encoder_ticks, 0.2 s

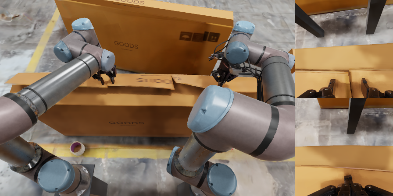R joints 66 -86 104 -96 -95 -23, 456 -397 798, -21 0 -98, 0 100 0, 0. L joints 66 -85 105 -102 -106 -21, 457 183 800, -21 -20 -96, -1 98 -20, 50. Camera -89 -29 1567, 51 1 -86, 2 -100 1
2796,1074,3229,951,970,1786,0,2802,1079,3244,882,847,1811,50

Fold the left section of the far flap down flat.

2788,1071,3290,894,967,1778,0,2801,1074,3306,820,835,1811,50
